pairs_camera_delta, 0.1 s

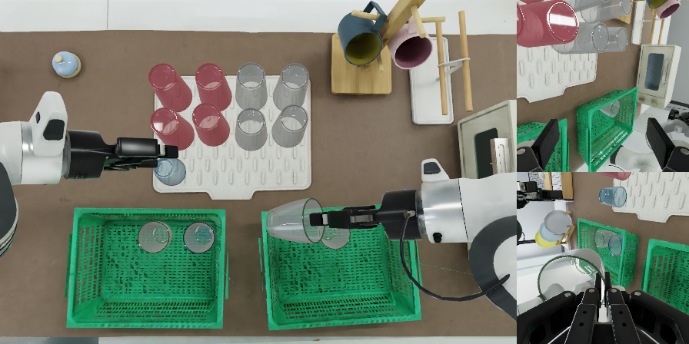R 102 81 582, -84 12 53, 54 6 84, 6. L -164 -26 611, 78 0 63, 62 -15 -77, 87. Camera 879, 2 -11 -99

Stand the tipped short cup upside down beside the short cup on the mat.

R: position x=-44 y=-39 z=+3 rotation rx=-0.5 ry=-11.0 rz=+0.3 grip=-6 | L: position x=+9 y=+6 z=-24 rotation rx=+2.0 ry=+10.9 rz=-1.0 grip=+1
